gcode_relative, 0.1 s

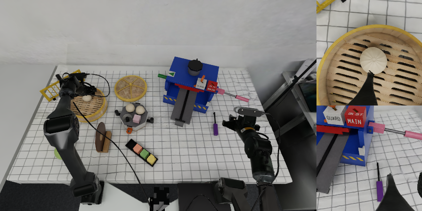R 261 -335 259, 81 -11 -58, -13 -99 -1, 32. L 494 413 120, 43 5 -90, 10 -99 -1, 68. Camera -104 22 910, 55 -2 -84, 0 -100 2

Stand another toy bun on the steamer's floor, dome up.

T2 G91 G1 X-8.4 Y-24.4 Z6.1 A-0.3 B-0.7 C-7.3 S68.5
